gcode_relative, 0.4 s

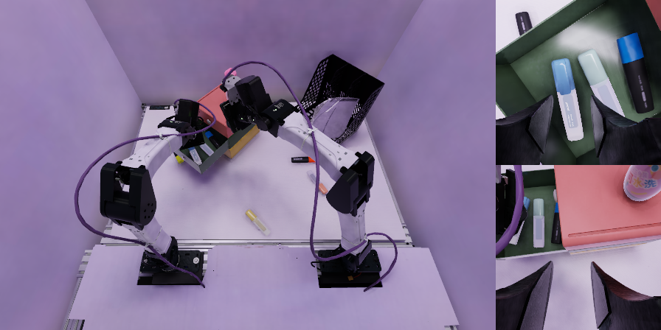R 414 86 271, 62 57 -53, 67 -74 0, 42. L 418 257 141, 61 21 -77, 31 -95 -1, 42. Camera -127 20 854, 52 2 -85, 0 -100 -2

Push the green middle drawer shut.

T1 G91 G1 X0.0 Y0.0 Z0.0 A0.0 B0.0 C0.0 S42.5
T2 G91 G1 X-0.7 Y0.3 Z0.0 A0.1 B0.2 C0.0 S42.5
